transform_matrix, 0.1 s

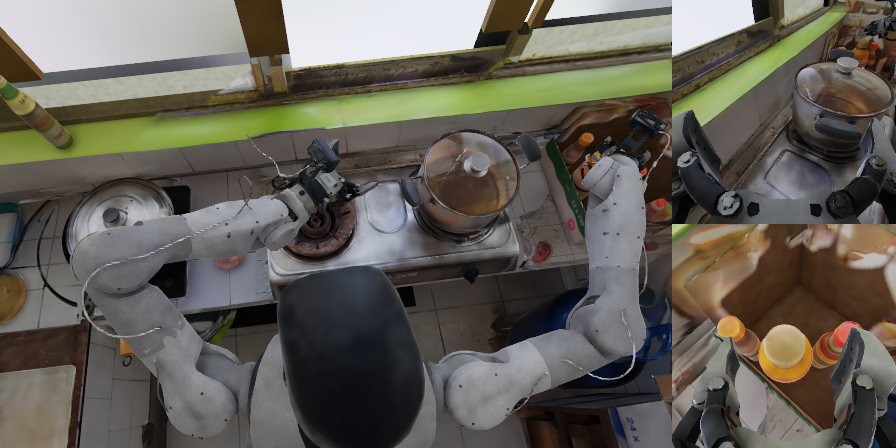R 567 -728 273, 66 -57 -49, -65 -76 0, 82. L 475 -50 389, 60 -80 0, -80 -60 1, 125. Camera -8 -5 1207, 38 1 -93, -1 -100 -2
right matrix: 0.373 -0.652 0.659 0.567 -0.325 -0.758 -0.566 -0.728 0.869 -0.003 -0.495 0.273; gripper: 0.082
left matrix: 0.004 -0.798 0.603 0.475 0.003 -0.603 -0.798 -0.050 1.000 0.005 0.000 0.389; gripper: 0.125

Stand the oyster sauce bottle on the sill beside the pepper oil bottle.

right matrix: 0.381 -0.652 0.655 0.572 -0.325 -0.758 -0.566 -0.732 0.866 0.002 -0.501 0.258; gripper: 0.076
left matrix: 0.003 -0.798 0.602 0.475 0.001 -0.602 -0.798 -0.050 1.000 0.003 -0.001 0.389; gripper: 0.126
